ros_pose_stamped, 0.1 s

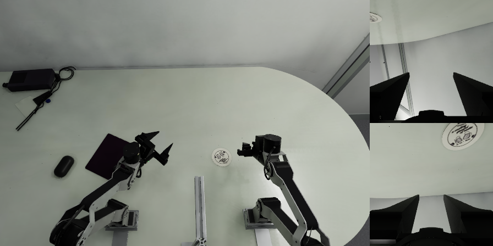R 278 -258 161, 74 14 -66, -10 99 9, 43. L 292 111 187, 74 -62 -24, 66 74 12, 78. Camera -150 47 1004, 54 -3 -84, -2 -100 2
right_pose: {position: {x: 0.2776, y: -0.2584, z: 0.1607}, orientation: {x: -0.030, y: 0.910, z: 0.061, w: 0.410}}
right_gripper: {position: 0.0434}
left_pose: {position: {x: 0.2920, y: 0.1109, z: 0.1869}, orientation: {x: 0.312, y: 0.723, z: -0.175, w: 0.591}}
left_gripper: {position: 0.0783}

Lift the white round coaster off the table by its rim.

right_pose: {position: {x: 0.2840, y: -0.2557, z: 0.1441}, orientation: {x: -0.024, y: 0.934, z: 0.076, w: 0.349}}
right_gripper: {position: 0.0343}
left_pose: {position: {x: 0.3005, y: 0.0739, z: 0.1703}, orientation: {x: 0.365, y: 0.715, z: -0.207, w: 0.560}}
left_gripper: {position: 0.0771}
